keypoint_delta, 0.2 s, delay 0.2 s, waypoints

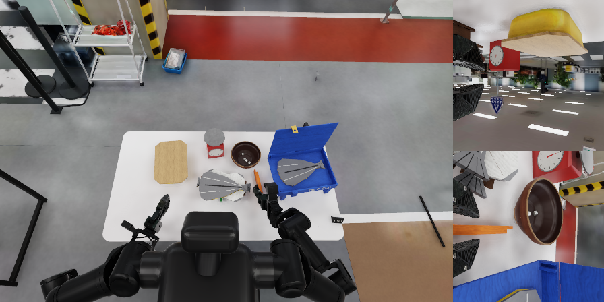R 207 1300 536, -13 58 81, 99 0 16, 31. L -249 1230 443, 38 0 93, 0 -100 0, 20. Camera 1374, 2 87 49, 100 -2 0

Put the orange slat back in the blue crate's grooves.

R501514501495499500504500501 L500500500499495500499504499
